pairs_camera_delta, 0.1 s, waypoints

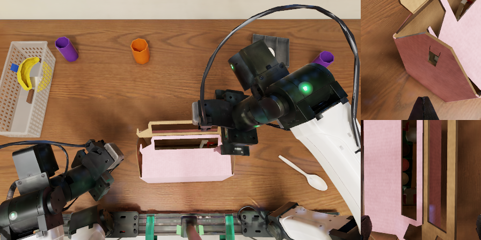R 84 22 543, -41 30 86, -5 -95 31, 91. L -153 103 587, 56 -24 80, 66 71 -25, 0. Camera 788, 1 -33 -94

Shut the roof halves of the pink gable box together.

R: position x=+0 y=+11 z=+13 rotation rx=-1.9 ry=+0.7 rz=-0.3 grip=+1 | L: position x=+0 y=+0 z=+0 rotation rx=+0.0 ry=-0.1 rz=+0.1
